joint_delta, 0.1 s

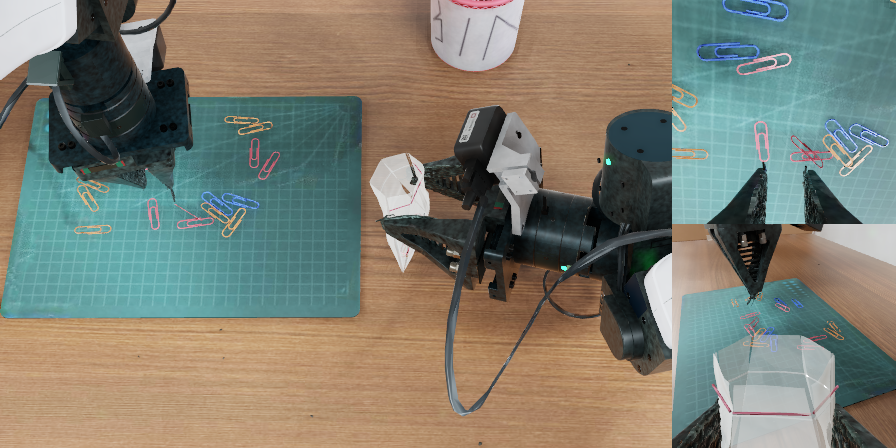R joints 13 123 40 63 -56 -15, 368 -16 70, 32 93 -19, 94 -33 -2, 48. L joints -7 117 87 -55 5 -16, 400 190 59, 6 -9 -99, 17 -98 10, 19. Camera -22 7 715, 50 5 -87, 4 -100 -3

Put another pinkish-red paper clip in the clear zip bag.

R500500500500500500495 L502509474518476479501
